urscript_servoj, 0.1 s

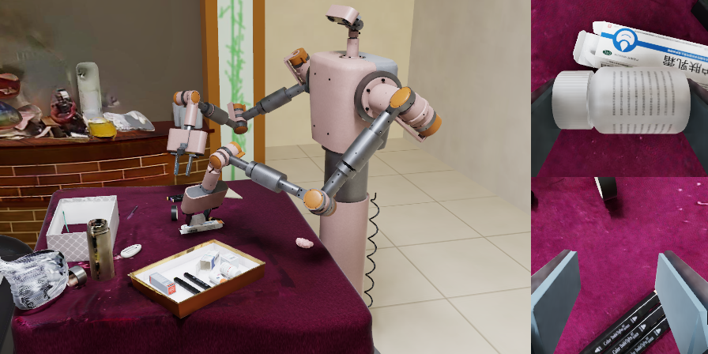R joints 144 -61 -118 -85 62 96 -25, 544 -271 137, 29 39 -88, 82 -58 1, 40. L joints -130 -93 145 -76 -42 72 21, 558 1 63, 13 -51 -85, -97 -26 0, 58. Camera 945 1739 857, -32 -88 -34, -94 34 0
servoj([2.5197, -1.0629, -2.0585, -1.4774, 1.0778, 1.6809, -0.4363]) # right
rq_move(123) # right
servoj([-2.2642, -1.6186, 2.5255, -1.3348, -0.7316, 1.2604, 0.3584]) # left
rq_move(66) # left

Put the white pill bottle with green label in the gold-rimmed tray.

servoj([-2.3045, -1.5494, 2.4716, -1.3933, -0.7867, 1.3231, 0.3611]) # left
rq_move(80) # left
